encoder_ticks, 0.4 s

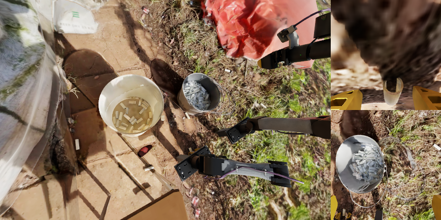R joints -14 77 97 -83 -5 -11, 272 -233 563, 45 -2 -89, -4 -100 1, 93. L joints -125 160 38 9 -18 61, -17 67 18, 46 12 -88, 12 97 20, 48. Camera 218 422 930, 13 -33 -93, -48 -85 24
1891,2926,3150,1098,1992,1927,93,626,3864,2484,2151,1845,2740,48

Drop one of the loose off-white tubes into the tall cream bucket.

1891,2926,3150,1098,1992,1927,93,642,3892,2489,2187,1838,2762,49
